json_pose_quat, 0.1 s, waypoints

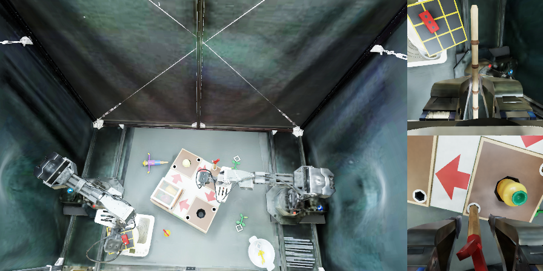R 34 -133 144, 1 1 -100, 98 -21 0, 33. L -122 316 264, 1 51 -86, 2 86 51, 6. Camera -220 -21 1244, 43 -1 -90, 3 -100 3
{"right": {"position": [0.034, -0.133, 0.144], "rotation": [0.002, -0.776, -0.630, -0.006], "gripper": 0.033}, "left": {"position": [-0.122, 0.316, 0.264], "rotation": [0.002, 0.010, 0.964, 0.265], "gripper": 0.006}}

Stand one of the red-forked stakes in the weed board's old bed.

{"right": {"position": [0.034, -0.138, 0.139], "rotation": [-0.003, -0.778, -0.628, 0.000], "gripper": 0.003}, "left": {"position": [-0.123, 0.315, 0.264], "rotation": [0.003, 0.012, 0.966, 0.260], "gripper": 0.000}}
